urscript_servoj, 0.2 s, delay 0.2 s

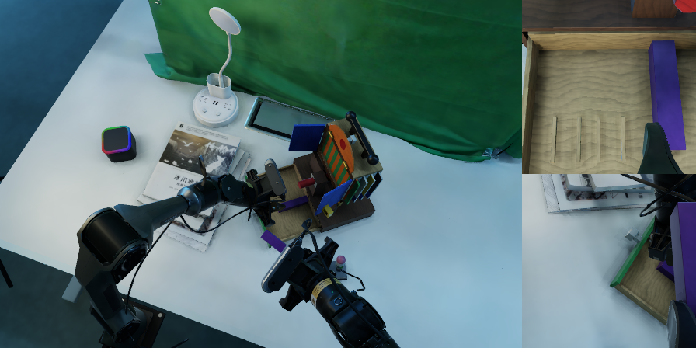R joints 55 72 -63 -6 40 -22, 220 -10 260, 46 54 -71, 89 -30 34, 18. L joints -25 104 -62 -46 23 69, 385 69 77, 39 -49 -78, -78 -62 0, 32. Camera 31 -19 1020, 39 15 -91, 35 -94 0
servoj([0.9629, 1.2502, -1.0979, -0.1030, 0.7009, -0.3813]) # right
rq_move(210) # right
servoj([-0.4444, 1.8231, -1.0816, -0.8017, 0.4043, 1.2055]) # left
rq_move(173) # left

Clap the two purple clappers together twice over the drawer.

servoj([0.9672, 1.2508, -1.1104, -0.1042, 0.7025, -0.3825]) # right
rq_move(255) # right
servoj([-0.4470, 1.8308, -1.0829, -0.8052, 0.4000, 1.2104]) # left
